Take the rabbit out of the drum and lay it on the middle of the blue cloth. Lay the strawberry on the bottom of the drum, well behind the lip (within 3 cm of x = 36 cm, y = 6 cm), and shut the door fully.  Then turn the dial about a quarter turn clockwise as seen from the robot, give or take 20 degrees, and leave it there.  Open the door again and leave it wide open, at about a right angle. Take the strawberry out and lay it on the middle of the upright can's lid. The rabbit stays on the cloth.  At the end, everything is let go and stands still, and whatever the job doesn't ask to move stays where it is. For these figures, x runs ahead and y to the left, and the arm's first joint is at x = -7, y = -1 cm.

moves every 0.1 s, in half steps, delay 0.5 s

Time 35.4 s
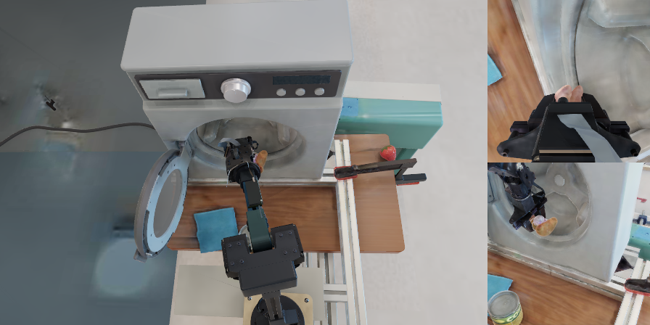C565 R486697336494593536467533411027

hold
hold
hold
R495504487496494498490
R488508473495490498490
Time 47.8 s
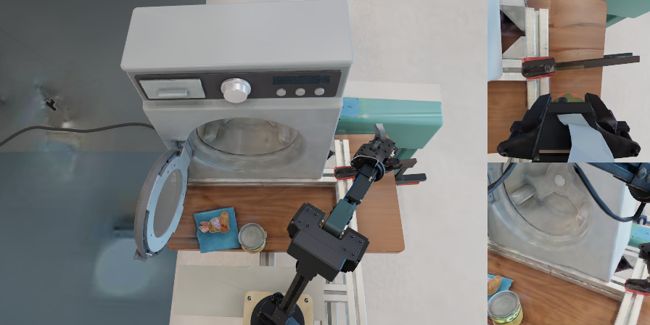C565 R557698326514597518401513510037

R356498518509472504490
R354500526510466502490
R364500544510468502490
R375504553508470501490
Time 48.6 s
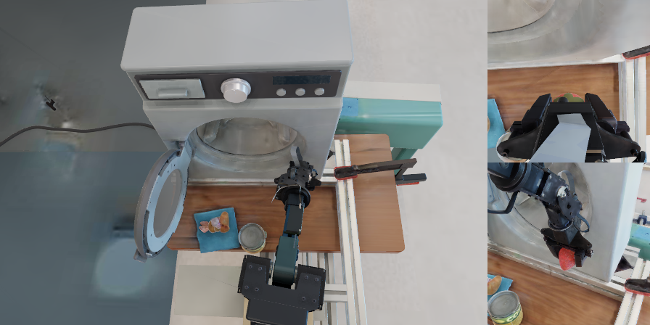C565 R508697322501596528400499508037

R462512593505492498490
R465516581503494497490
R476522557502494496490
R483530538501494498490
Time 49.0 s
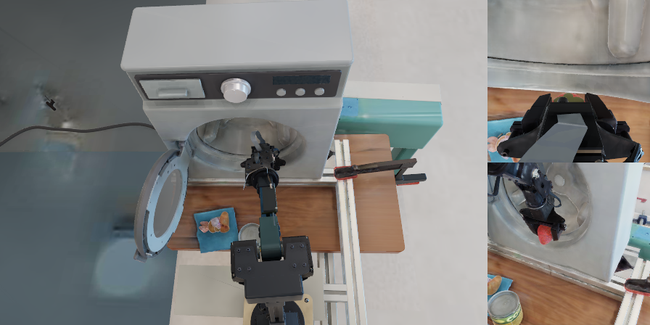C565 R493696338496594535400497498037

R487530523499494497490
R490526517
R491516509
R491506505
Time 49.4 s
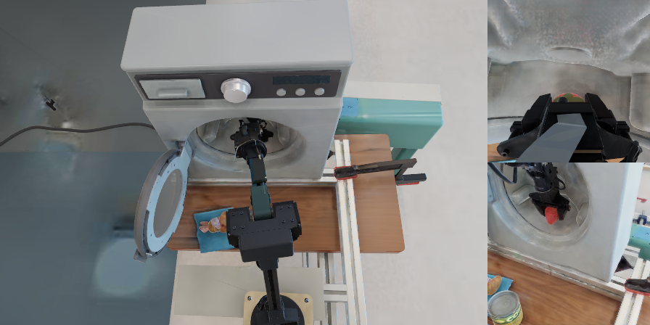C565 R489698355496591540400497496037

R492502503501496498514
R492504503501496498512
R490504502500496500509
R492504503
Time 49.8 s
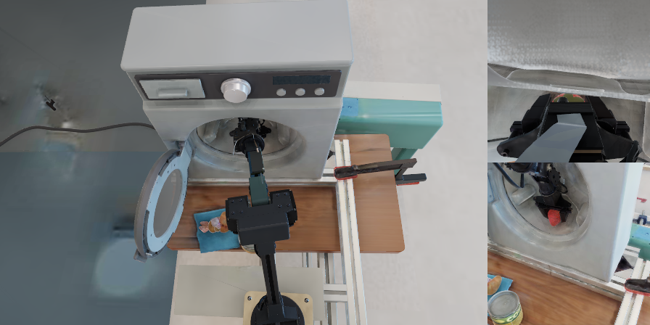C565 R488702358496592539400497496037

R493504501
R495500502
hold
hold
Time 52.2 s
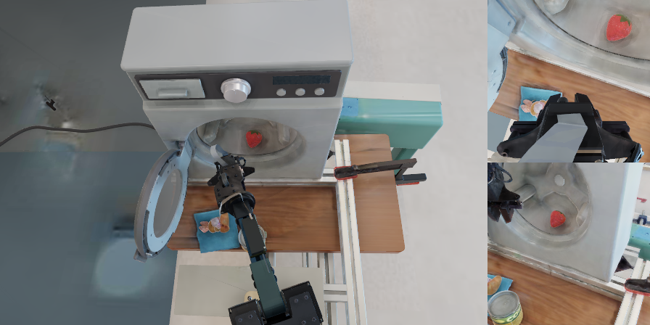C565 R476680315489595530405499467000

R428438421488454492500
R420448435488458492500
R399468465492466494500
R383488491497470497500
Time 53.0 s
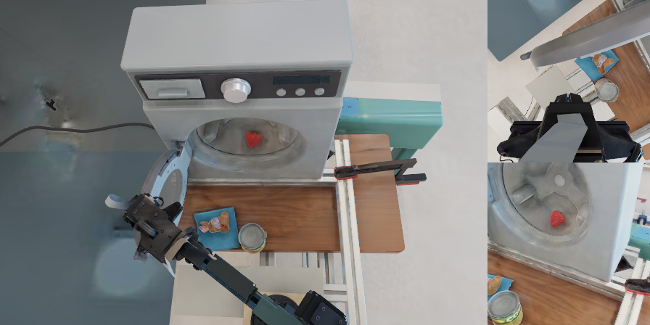C565 R448655281493600504443499418000

R493526525499506497500
R507520523500508500500
R510512516500506500500
R510506511
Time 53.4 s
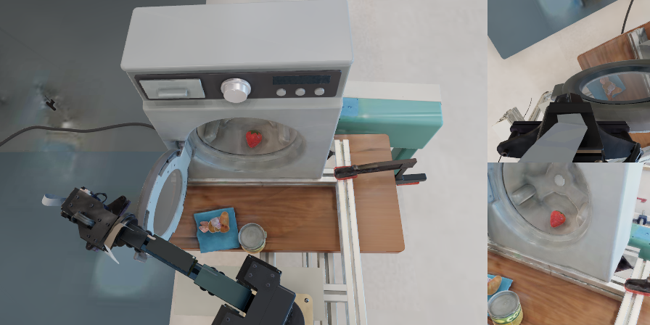C565 R430657285495600502451499413000

R509504504
R507504503
R506504505
R506502505
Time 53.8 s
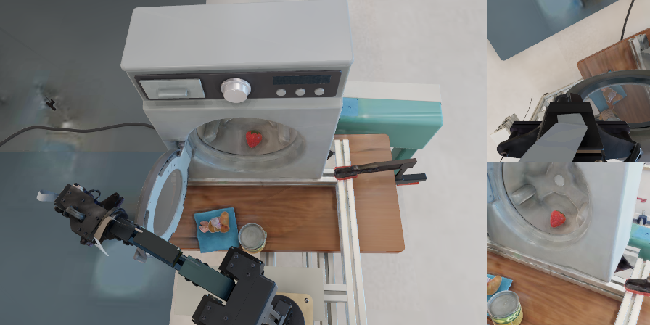C565 R428659288494600502449499414000

R504502502
hold
hold
hold
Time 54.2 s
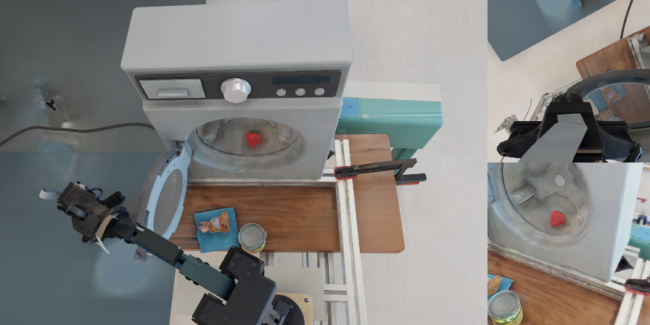C565 R428660288495600502449499414000

R517498497500502500500
R530500492500504500500
R564498485500510500500
R591492478499514502500
R613490479500520500500
R618492488502526501500
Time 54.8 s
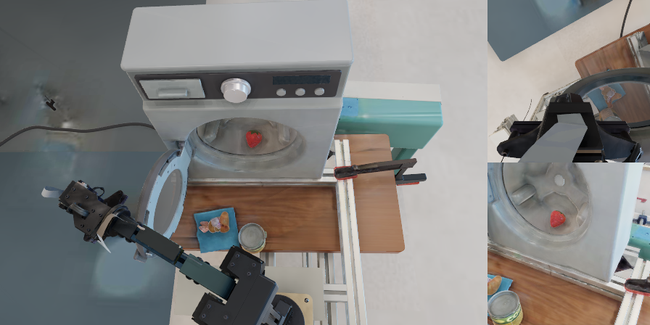C565 R429661288496600501448499415000

R618494501505536504500
R618496512506544507500
R617498527513556510500
R614498539520562514500
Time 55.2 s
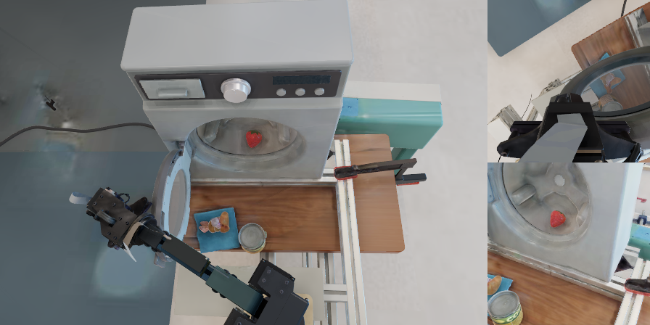C565 R445661285497600501442499419000

R608496551522564514500
R606496561524566511500
R599498573525560509500
R590500578524554506500
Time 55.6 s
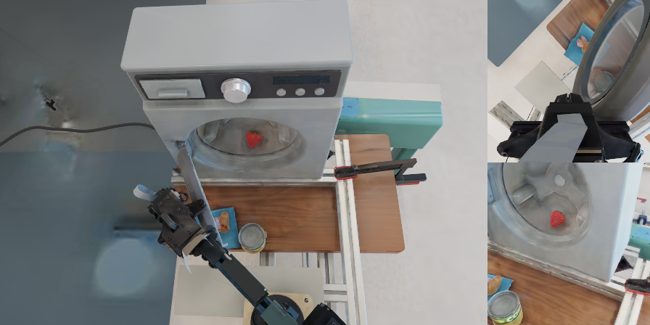C565 R467661288494600507422499438000

R570500573518540504500
R553502568514526502500
R535500558513518501500
R527498547511512500500
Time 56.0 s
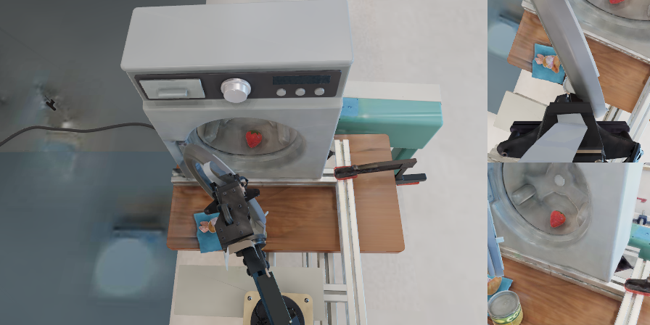C565 R489660303494595531402500481000

R520496544511508500500
R519496546510508502500
R515496549510506502500
R515498549509506500500
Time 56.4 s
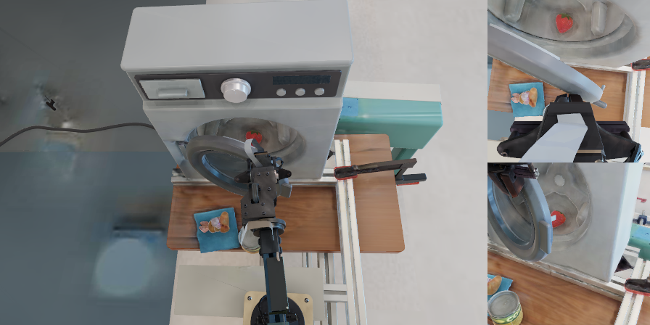C565 R498661315499591541400499498000

R510498540506504501500
R507498534506502501500
R504498520
R502496514
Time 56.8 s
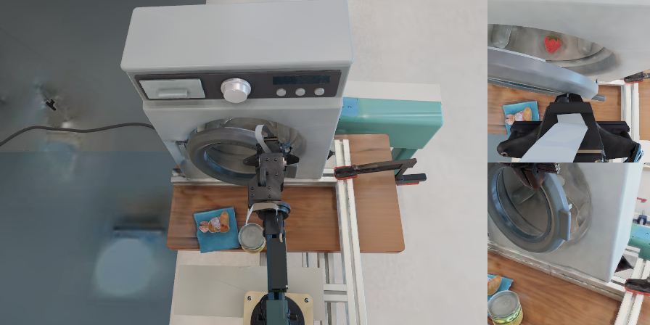C565 R501661324500588547400499503000

R502496514
R502496514
R502496514
R502496514
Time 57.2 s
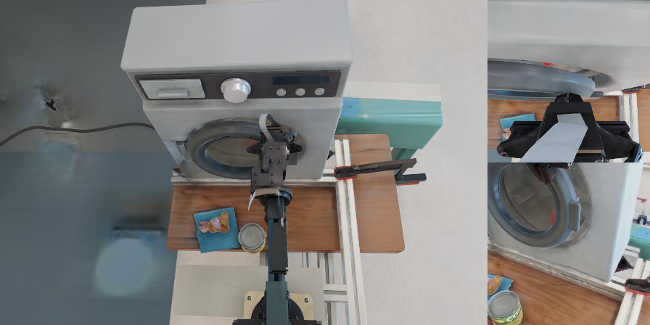C565 R502661327501587548400499504000

R502496514
R502496514
R502496514
R502496514
R504496515
R502496514
R502496514
R501490503
R500482489504500500500
R496468480512484479540
R491460472517468457540
R478450475526450437538
R464452483528436425518
R457452489527434420505
R457452494530436419500
R457452498528438418500
R458452501529440417500
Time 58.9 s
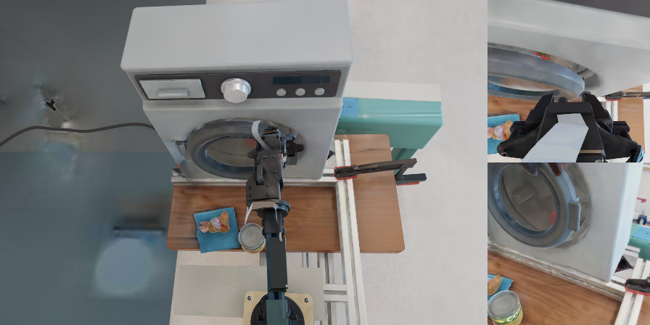C565 R503654323517577562407533484046

R461450509528446414500
R465452510527452411500
R464454517524458412500
R465454519523464411500
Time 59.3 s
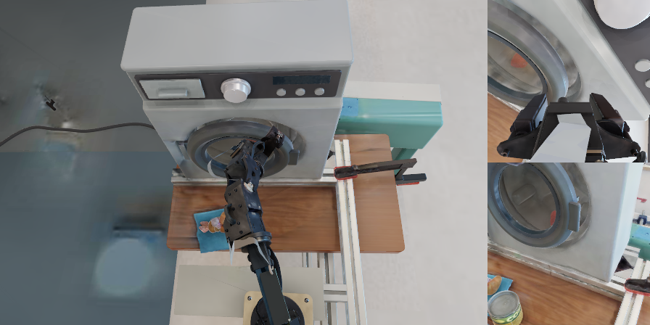C565 R499647322525551582449579466048

R471462520519474425500
R478472519514482440500
R486482516509488460500
R492488512505494474500
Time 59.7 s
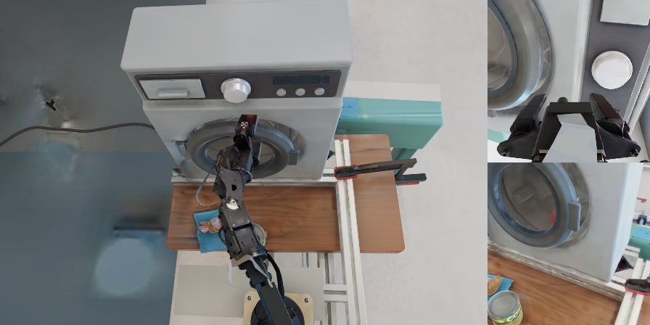C565 R495636326517518597520596479048

R499492508503498488500
R498494504
R501492503
R499494502
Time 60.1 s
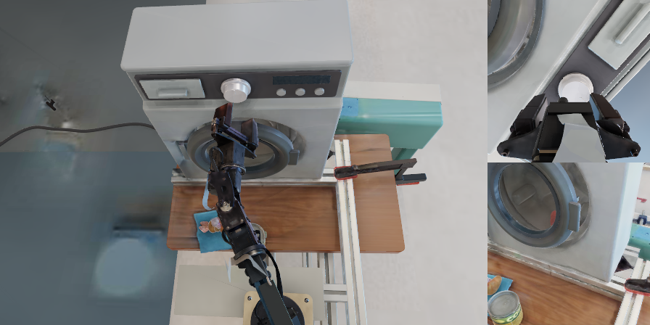C565 R491630329504501600562578496048

R499494502
R499492502
R499494502
hold
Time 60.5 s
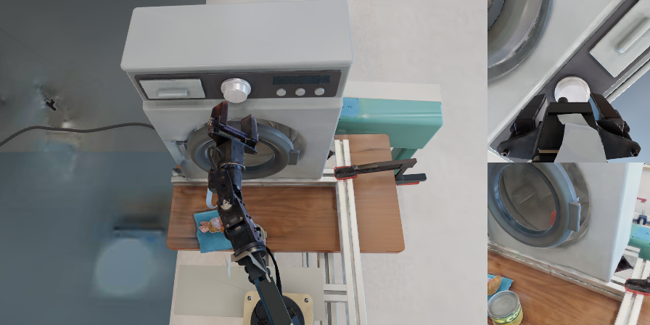C565 R491629329503500600567574498048

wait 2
R501498512
R504496520
R505500528
R506500531
R503502528
R502502521
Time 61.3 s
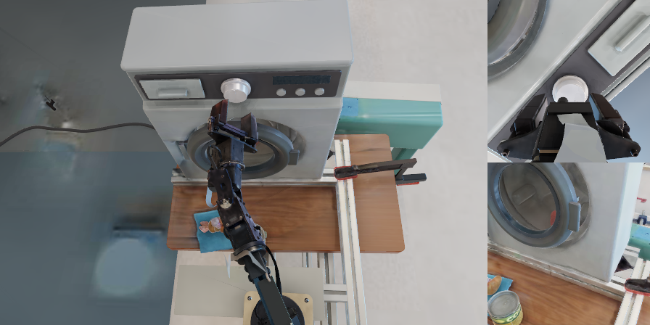C565 R491628330503499600568574498048

R500504511498500499482
R501502503500500500482
R502502501499500502485
R502502501500500500485
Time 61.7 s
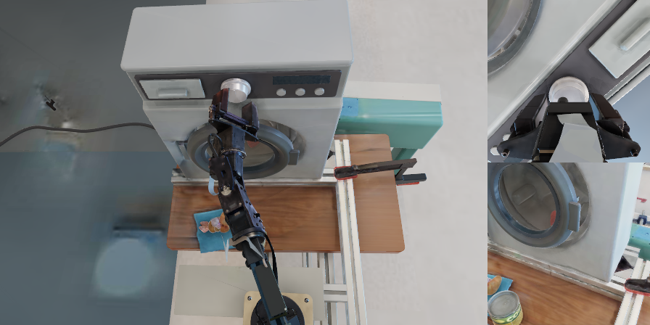C565 R491628335504499600568573498048

R501504503498500499485
hold
hold
hold
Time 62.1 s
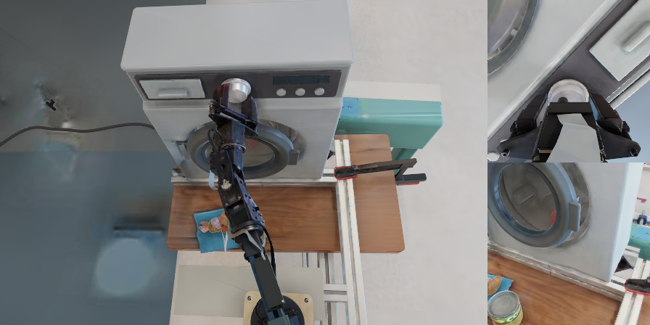C565 R491628337503499600568574498046

hold
R502502501501500513490
R502502501500500524490
R502502501501500547490
R499502502502500569490
R501502503503500576490
R501502503502500578490
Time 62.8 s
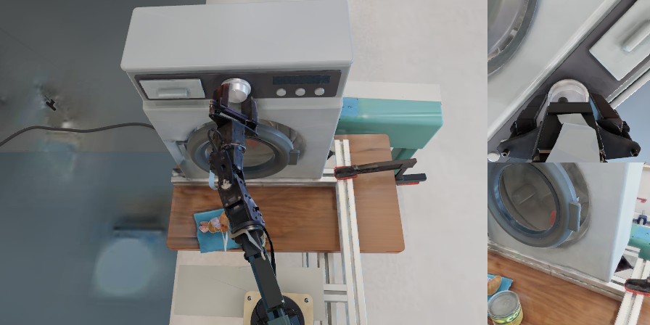C565 R491628337503499600565576499046

R501502503501500575490
R501502503503500576490
R499500502504500579490
R501500503503500576490
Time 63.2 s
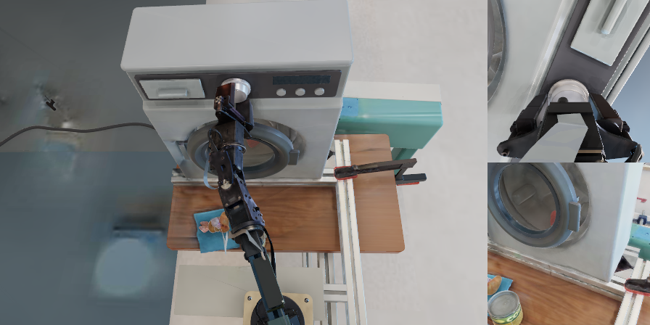C565 R490628337504499600518598500046

R501500503503500567490
R501500503502500558490
R501500503502500538490
R501500503501500522490
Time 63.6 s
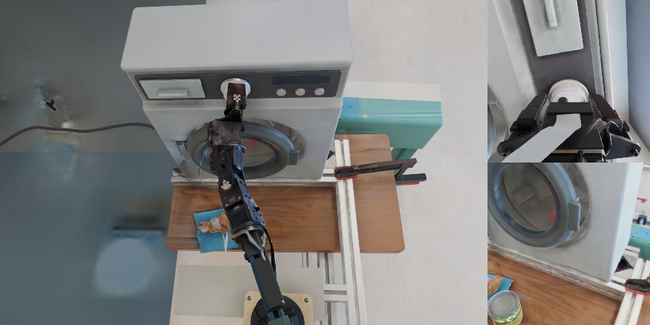C565 R489629337504499600467594502046

R501500503500500511514
hold
hold
hold
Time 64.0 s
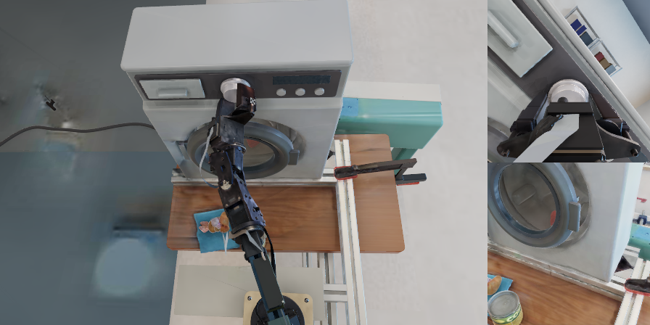C565 R488628337503500600430571503046

hold
hold
hold
hold
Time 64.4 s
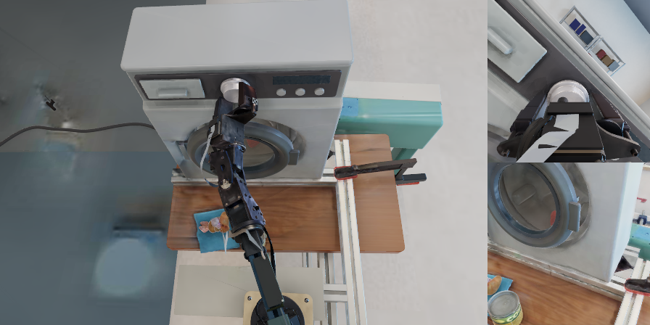C565 R488628337503500600427569503048

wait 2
R500500485
R500498467
R506510452494504493496
R509518442490506484500
R518534451478508477500
R525546465468508470500
R529548474465506471500
R533548475462506472500
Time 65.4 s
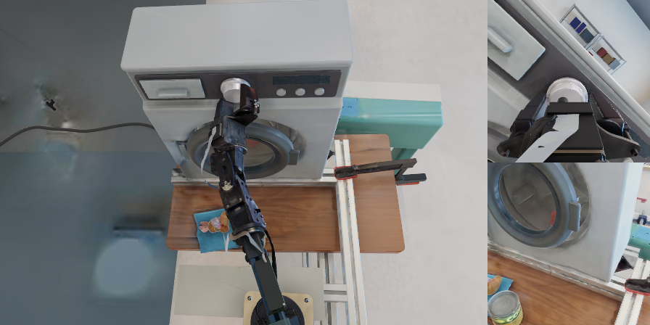C565 R489629334506502600429570503047

R539550478460504473500
R541550481458502477500
R543550482456498480500
R542548484457494483500
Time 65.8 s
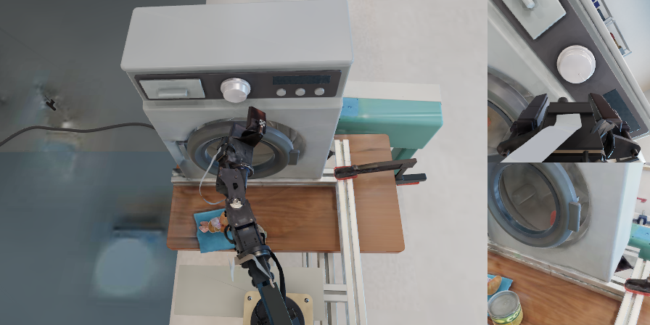C565 R493637326511520597444582489045

R543550489460492486500
R544546491462488492500
R543552493466484498500
R544552496471484502500
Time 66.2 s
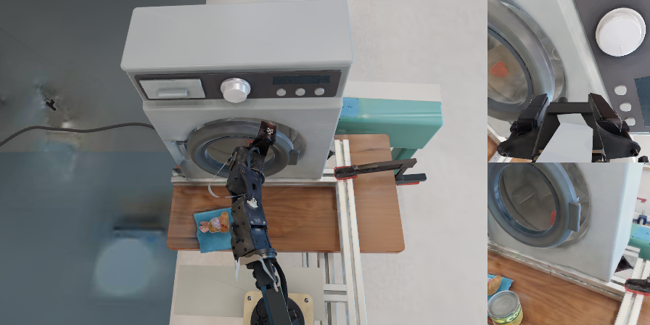C565 R501647322516546587461584463045

R543554497475482506500
R541554501480480511500
R542554504488482512500
R536554508494482513500
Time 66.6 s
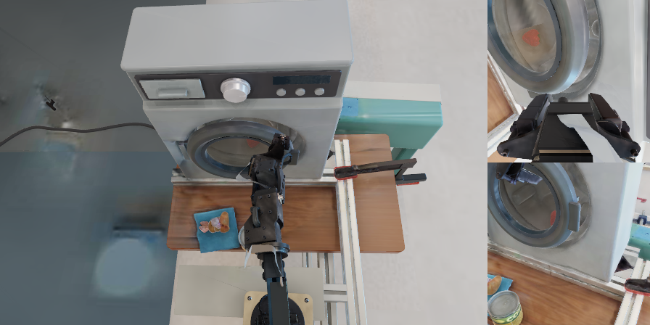C565 R508656320510565575474575439045

R520544509495490511500
R507536508495498506500
R498520505
R496508500
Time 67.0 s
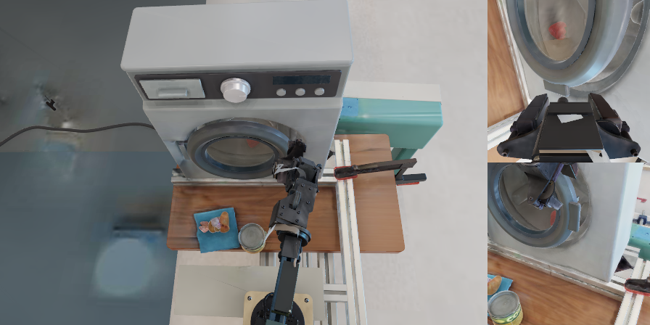C565 R516665321496574568483566427045

R495504498
R496504498
R496504498
R494502499
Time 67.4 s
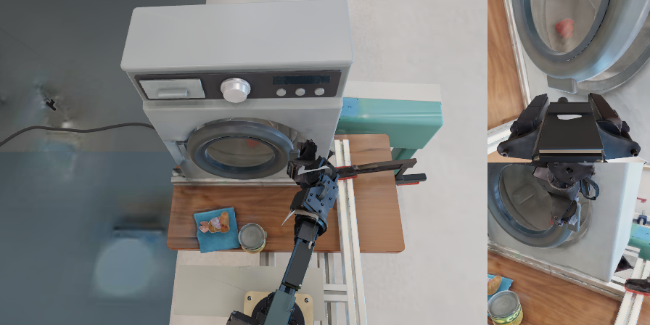C565 R519671323489575565483564425045

R496502498
hold
R493510506
R490520513
R486532520
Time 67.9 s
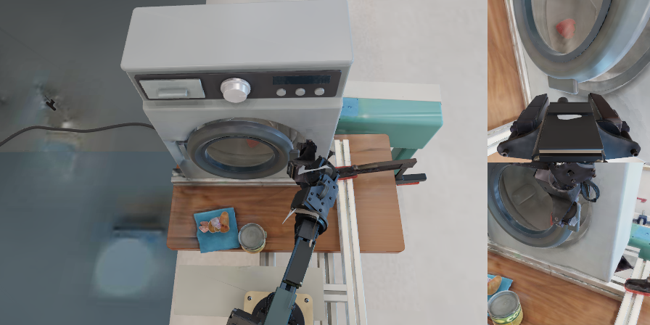C565 R519671323489575565483564425045

R485540524
R486536520
R489528515
R489516500493502501483
R490510484488506501483
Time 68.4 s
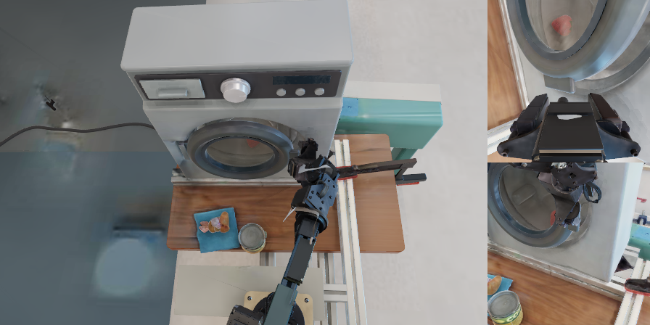C565 R519673326491574567482565426045

R484504458479512502491
R482500437472518503500
R471502419466522507500
R467500413463526509500
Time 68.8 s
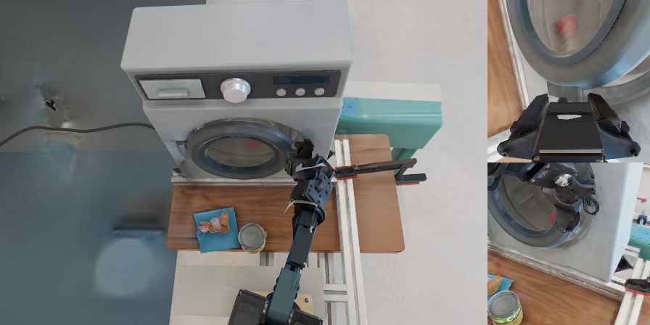C565 R518679328491575566480563425037

R456500412462524511500
R452500417465524515500
R446500421466524517500
R441500423465526519500
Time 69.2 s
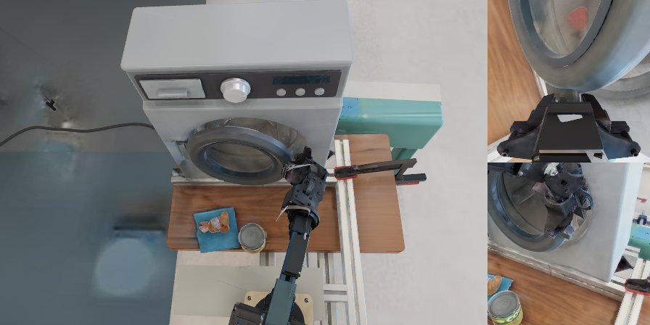C565 R516679318497585553465548420028

R435500426470524517500
R431500429477524516500
R429500439489524510500
R428498445496524505500
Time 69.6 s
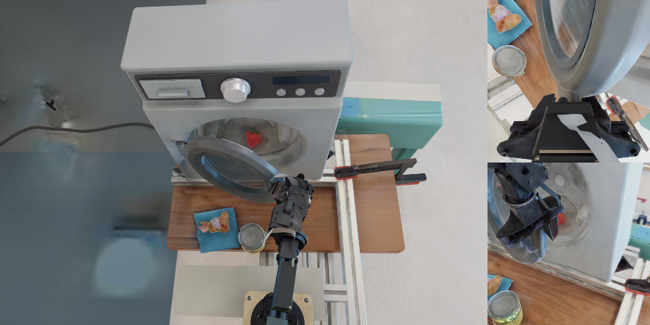C565 R507678301495595529441521422028

R431500453500518500500
R434498461502512501500
R433498468502510501500
R438498472504514500500
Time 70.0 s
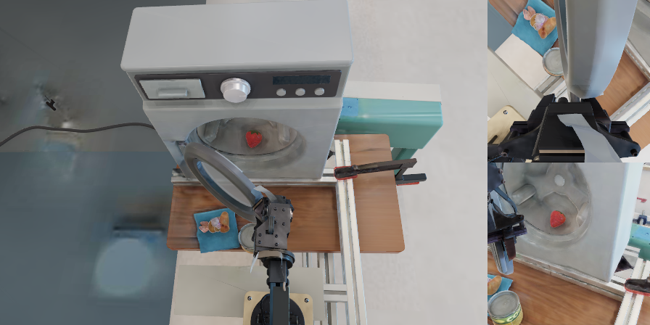C565 R495678288489599514422500438028

R433498474504514500500
R427498476503516499500
R420498479503520499500
R412498480503524499500
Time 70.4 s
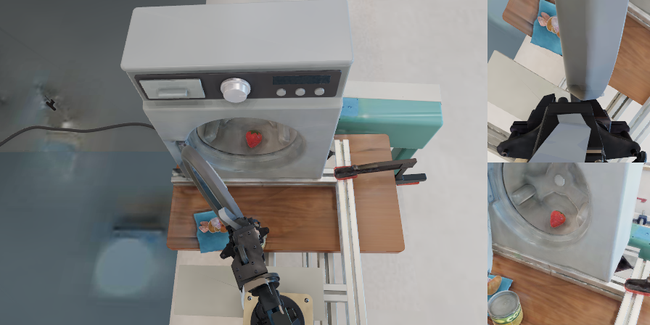C565 R483679280491599512410497456028

R405498486503526499500
R405498492503526497500
R412498500503524497500
R423498505503524499500
